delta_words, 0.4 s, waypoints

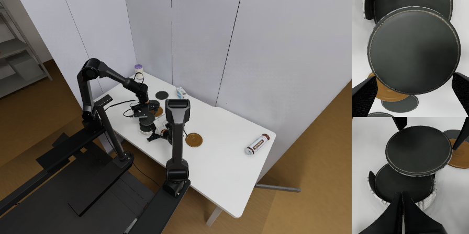R -140 842 657, -62 49 61, 70 0 71, 0. L -185 810 763, -3 98 19, -99 0 -12, 94. Camera 890, 0 74 67, 100 0 0

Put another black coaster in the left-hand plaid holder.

R right 0 L down 2 near 6 tipaway 1 cw 1 close 14
